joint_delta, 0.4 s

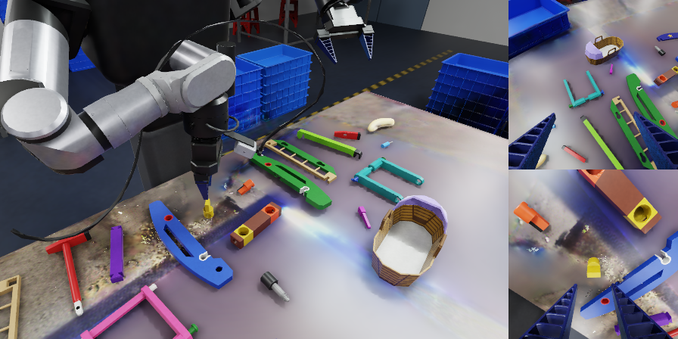R joints -63 -33 59 -121 -66 107 -45, 238 -58 87, 1 1 -100, 75 -66 0, 47. L joints 65 51 70 -129 126 53 137, 246 419 293, 75 -31 -58, -39 -92 -1, 103. Camera 720 -321 550, -61 51 -60, 64 77 0

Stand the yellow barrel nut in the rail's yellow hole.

R494481594536531404487499
